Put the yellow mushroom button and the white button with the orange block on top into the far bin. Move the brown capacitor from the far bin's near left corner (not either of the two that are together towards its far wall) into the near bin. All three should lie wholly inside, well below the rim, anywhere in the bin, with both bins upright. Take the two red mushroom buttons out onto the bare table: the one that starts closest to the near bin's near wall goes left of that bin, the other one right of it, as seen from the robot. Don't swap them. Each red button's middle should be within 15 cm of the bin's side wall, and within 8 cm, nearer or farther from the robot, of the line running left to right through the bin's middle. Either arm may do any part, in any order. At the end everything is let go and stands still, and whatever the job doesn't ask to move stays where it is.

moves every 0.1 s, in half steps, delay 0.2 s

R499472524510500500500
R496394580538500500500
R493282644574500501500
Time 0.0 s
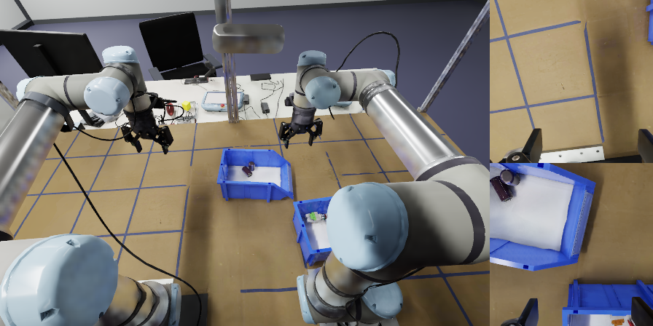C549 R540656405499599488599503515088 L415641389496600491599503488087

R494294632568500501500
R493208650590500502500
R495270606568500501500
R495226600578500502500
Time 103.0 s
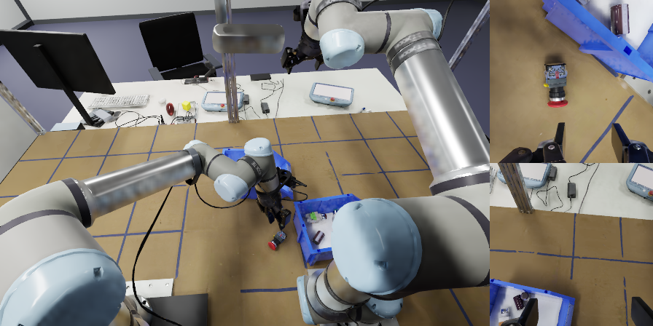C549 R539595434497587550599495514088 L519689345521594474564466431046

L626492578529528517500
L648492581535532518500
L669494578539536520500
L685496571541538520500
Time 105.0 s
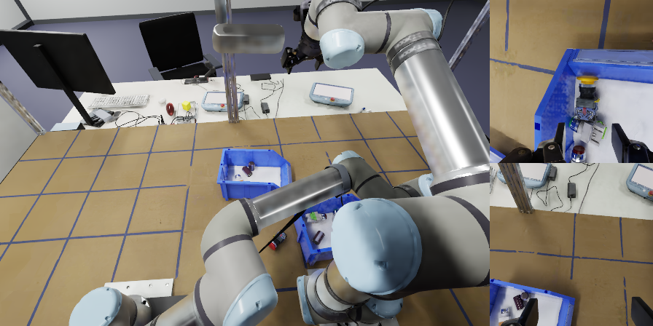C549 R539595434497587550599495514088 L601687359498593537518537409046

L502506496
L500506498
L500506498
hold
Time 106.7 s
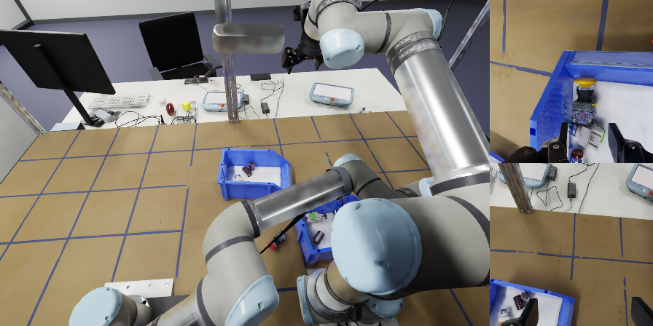C549 R539595434497587550599495514088 L602690359497592538517538409038

L503548518
L501544516
L501544516
L501544516502500502500
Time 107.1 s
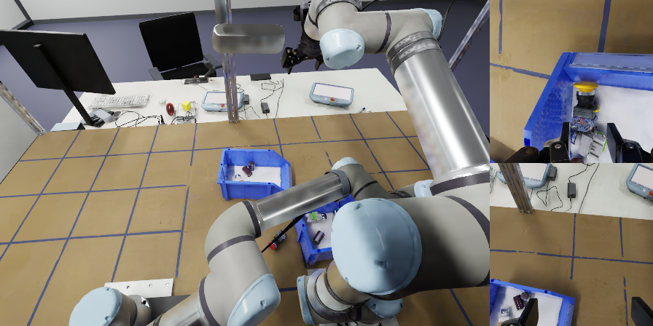C549 R539595434497587550599495514088 L602695361497592538518538409037

L501546518
L501546518
L501548518
L501548518502500500500
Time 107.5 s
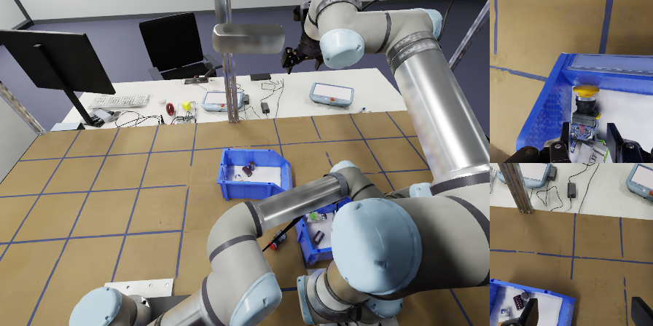C549 R539595434497587550599495514088 L602701363497592539518539409037

L501546518
L501542518
L501532514502500500500
L499530512
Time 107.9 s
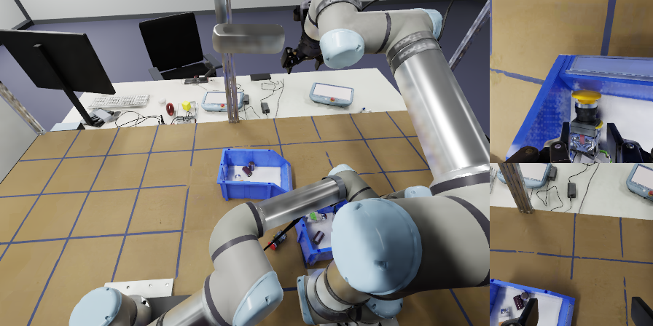C549 R539595434497587550599495514088 L602706365497592539518539410037

L499528512
L499528512
L499526512502500502500
L500526510
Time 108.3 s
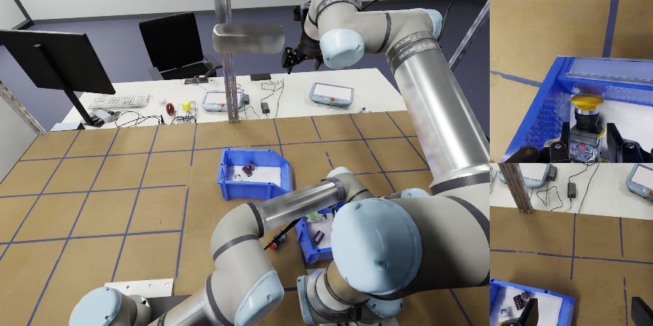C549 R539595434497587550599495514088 L603710366497592540518540410037

L500524510
L500520510
L502516510
L502514510
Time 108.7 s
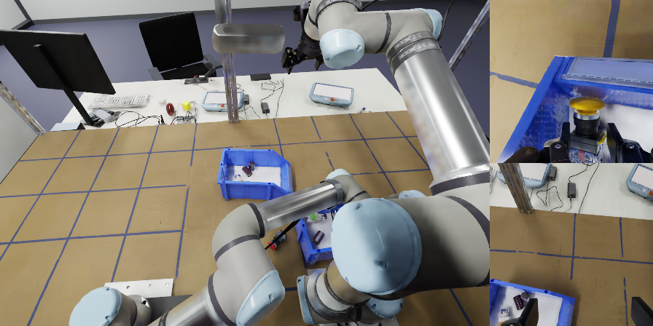C549 R539595434497587550599495514088 L602713367496591540517540410037

L500514508
L500512508
L500512506
L500512506
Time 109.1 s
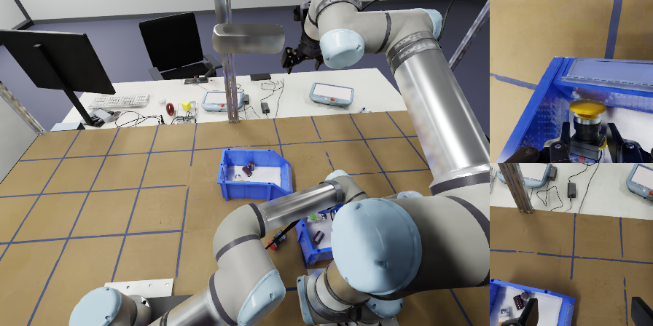C549 R539595434497587550599495514088 L603715368496591541517541410037

L500512506
L500510506
L500510506
L500508504
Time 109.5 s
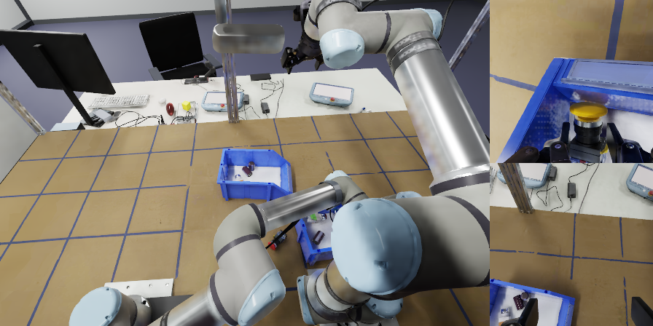C549 R539595434497587550599495514088 L603716369496591541517541410037

L500508504502500500500
L500508504
L500508504
L500510504
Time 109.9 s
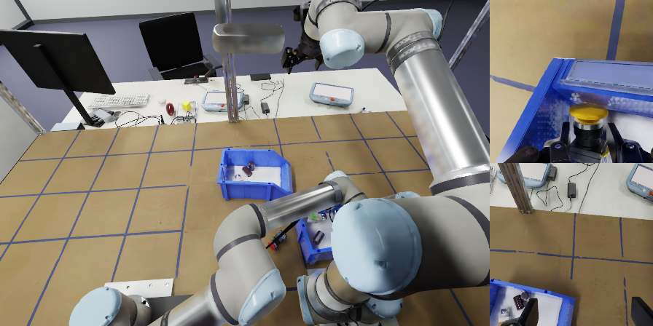C549 R539595434497587550599495514088 L603717369496591541517541410037

L500510504
L500510504
L500508504
L500506504
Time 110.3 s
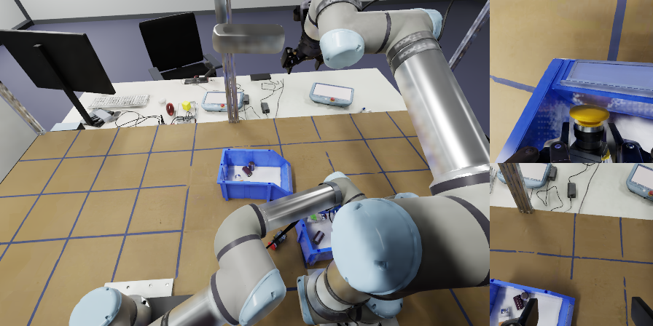C549 R539595434497587550599495514088 L603718370496591541518541411037

L500504502
hold
hold
hold
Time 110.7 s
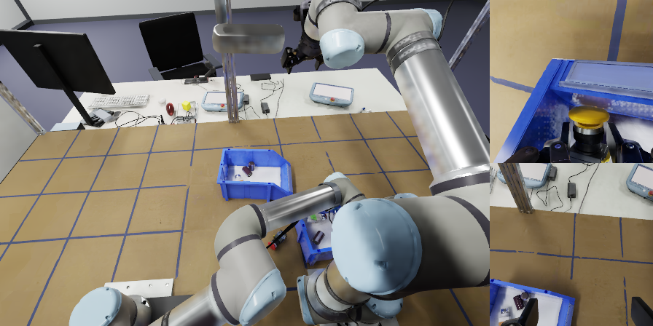C549 R539595434497587550599495514088 L603718370496591541517541411037

hold
hold
L500498500500500500463
L500498500500500500463
L498500500500500500463
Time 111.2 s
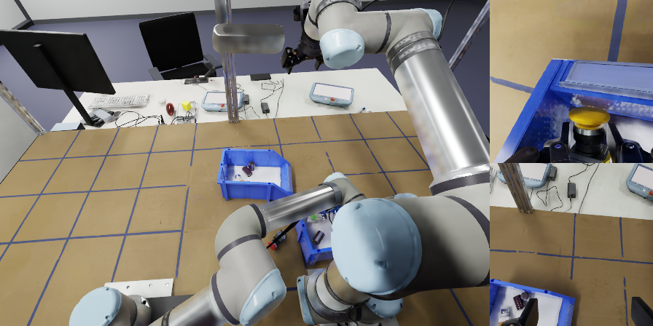C549 R539595434497587550599495514088 L603719370496591541517541411037

hold
L498498498500500500470
L496494498500500500470
L496482494500500500470
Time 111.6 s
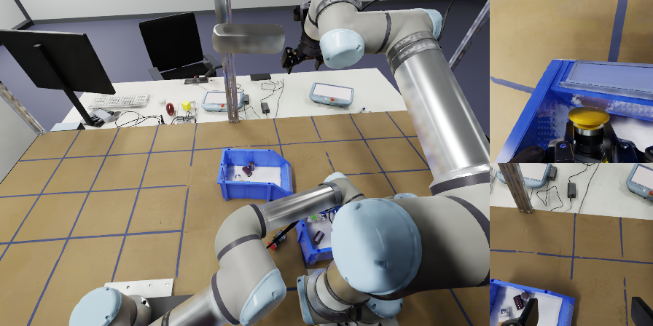C549 R539595434497587550599495514088 L603719370496591541517541411030

L494470490
L495460488498500498490
L493454486
L493452484494500498490
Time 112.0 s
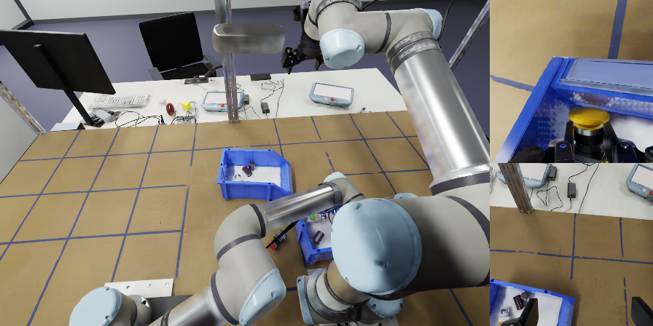C549 R539595434497587550599495514088 L602718370496591541517541411030

L493450486494500498490
L493450486492500500490
L491450488492500500490
L488450489492500500490
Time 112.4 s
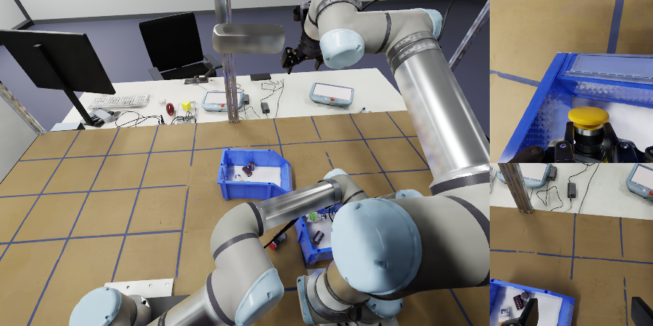C549 R539595434497587550599495514088 L601713368496592540517540410030

L490446492492500498490
L488446491492500498490
L488448493492500498490
L486448493492500498490
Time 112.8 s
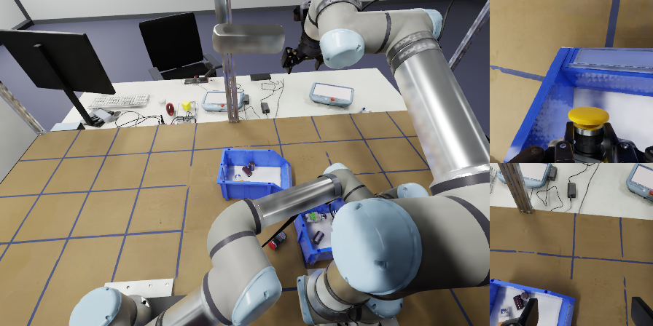C549 R539595434497587550599495514088 L600707367496593537517537409030

L486450493492500500490
L484450495492500500490
L484448495494500500490
L484446495494500498490
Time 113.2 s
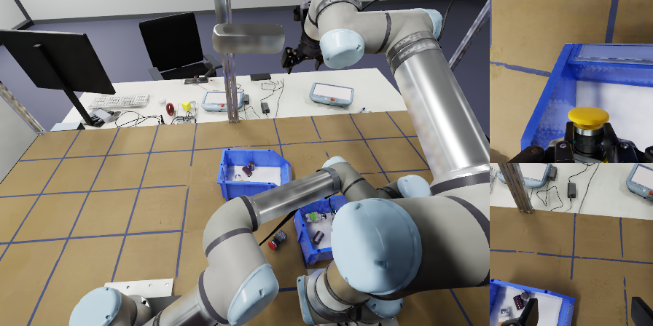C549 R539595434497587550599495514088 L598702366497594534518534407030

L484444495494500498490
L486450495494500498490
L484452495494500500490
L484452495494500500490
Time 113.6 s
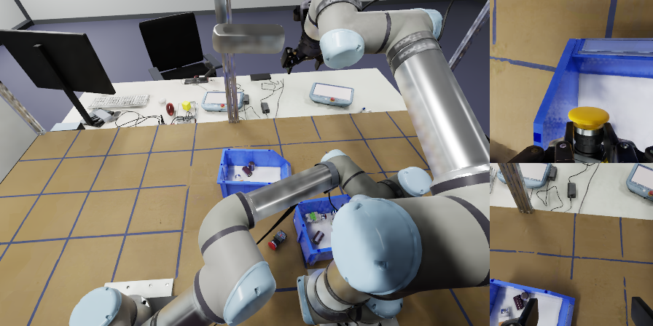C549 R539595434497587550599495514088 L596696366497595531518531407030

L482450497494500500490
L482446497494500498490
L482446497494500498490
L484450497
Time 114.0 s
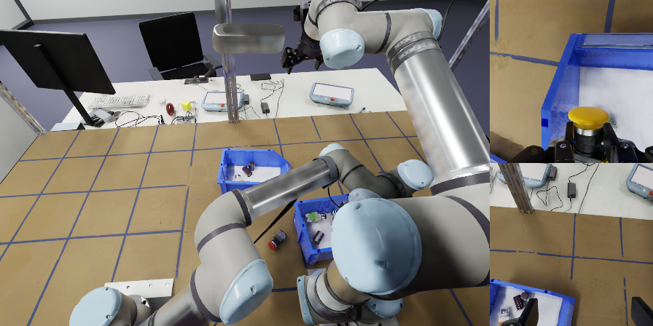C549 R539595434497587550599495514088 L594691365497596529518529406030

L488462497
L492474498
L494484498
L498488498
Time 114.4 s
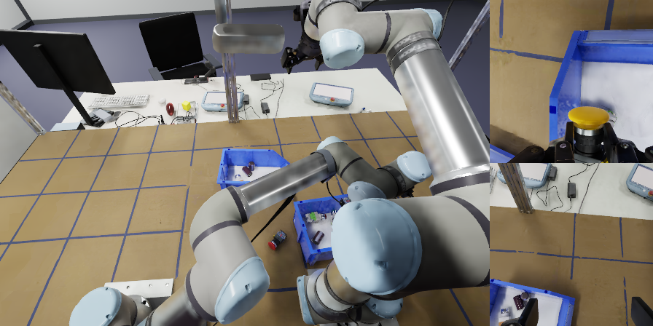C549 R539595434497587550599495514088 L592686365497596527518527405030

L498490498
L498494498
hold
hold
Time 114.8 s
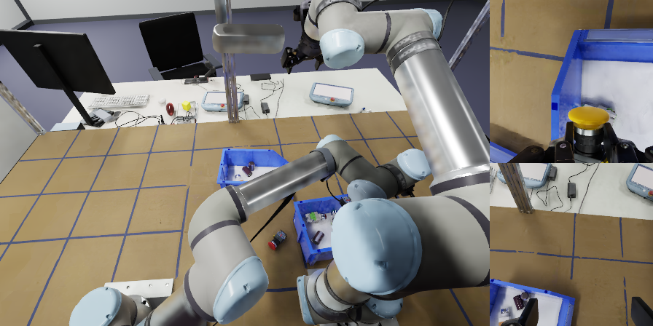C549 R539595434497587550599495514088 L592684365498596526518526405030

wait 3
L485504523500494500490
L440508577500478500490
L371514652500456500490
L287520720502430500490
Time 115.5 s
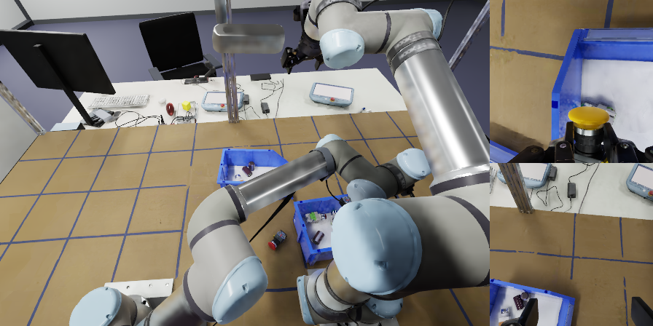C549 R539595434497587550599495514088 L591684365497596526519526405030

L309518691502438500490
L353514639502452500490
L309518651502442502490
L252524669502428502490
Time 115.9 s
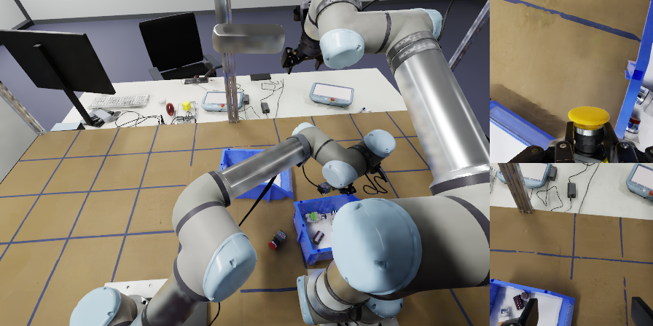C549 R539595434497587550599495514088 L572686386492596525539526412030

L281522644502438502490
L243526644504430502490
L311520599502448502490
L304522589502448502490
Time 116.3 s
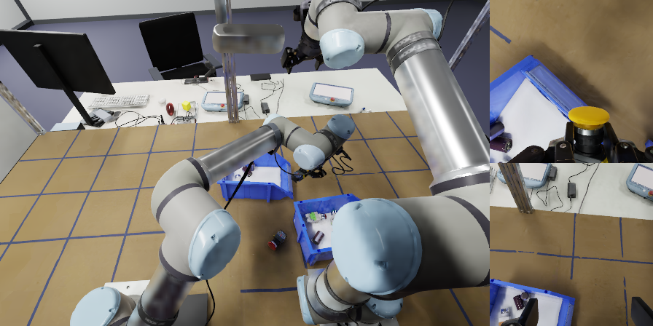C549 R539595434497587550599495514088 L548689405485596523560527425030

L337518566502456502490
L380512546502468500490
L421508528502480500490
L457504516502488500490
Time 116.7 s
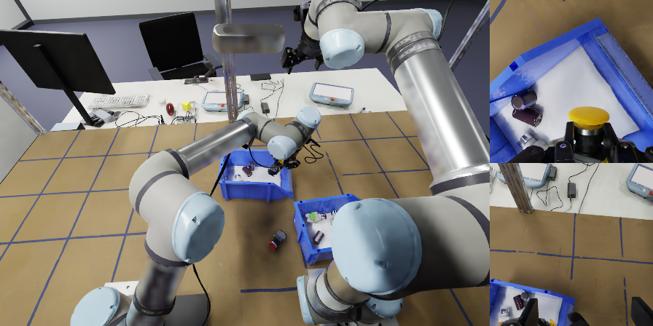C549 R539595434497587550599495514088 L524691416479596520574528439030

L478502509
L490500506
L496500502
hold
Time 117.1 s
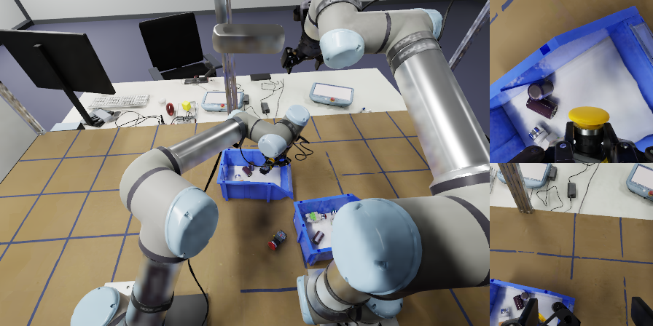C549 R539595434497587550599495514088 L517692418478596519578529445030

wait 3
L502512500
L502524498502502502490
L504536498502502504490
L504544498504502506490
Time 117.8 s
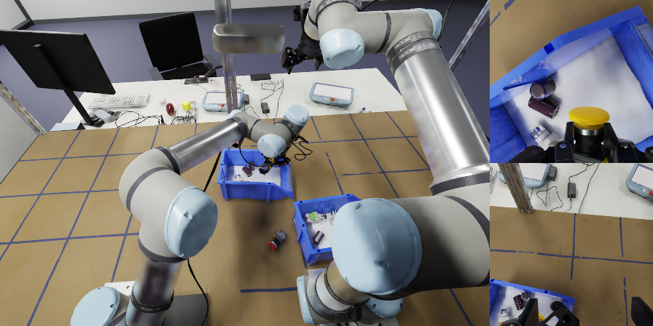C549 R539595434497587550599495514088 L517692419478596519579529446030

L502552498504500506490
L502554498504500506490
L502554498504500506490
L502554498504500506490
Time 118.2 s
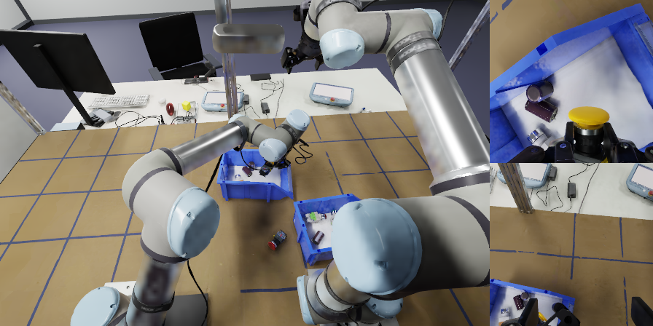C549 R539595434497587550599495514088 L517696419476595521578531446030

L500554498504500506490
L500552498504500506490
L500550500504500506490
L498548500504500506490
